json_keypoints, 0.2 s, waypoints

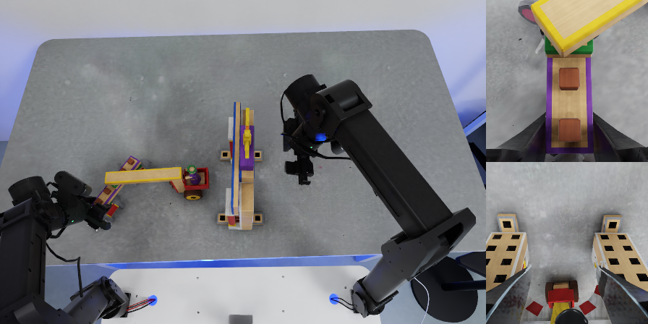R 301 -111 197, 1 26 -97, -100 3 0, 52. L 237 355 72, 44 -27 -86, -51 -86 1, 31. Camera 5 -8 847, 41 0 -91, -1 -100 0
{"right": {"points": [299.8, -142.0, 312.7, 336.6, -112.0, 196.8, 264.8, -109.9, 196.7]}, "left": {"points": [183.6, 387.7, 174.9, 223.5, 333.3, 72.3, 249.5, 377.2, 71.9]}}

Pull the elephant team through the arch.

{"right": {"points": [299.8, -141.8, 312.9, 336.7, -111.9, 197.1, 265.2, -109.8, 196.9]}, "left": {"points": [174.8, 367.4, 175.1, 230.8, 338.4, 72.5, 236.8, 357.5, 72.3]}}
